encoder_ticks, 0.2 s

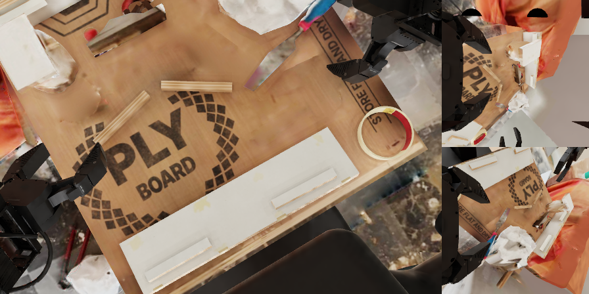R joints 20 -54 -28 -147 -17 78 59, 364 -312 131, 37 37 -85, 75 -66 4, 108. L joints -2 33 10 -128 65 77 -6, 431 137 109, 48 -65 -59, -52 -75 40, 108. Camera 169 19 1006, 15 -9 -99, -51 -86 0
2279,1438,1728,376,1857,2931,2718,108,2031,2429,2165,587,2784,2919,1977,108

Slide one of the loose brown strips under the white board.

2234,1348,1787,412,1833,2911,2754,108,1874,2515,2026,673,2832,2950,1977,108
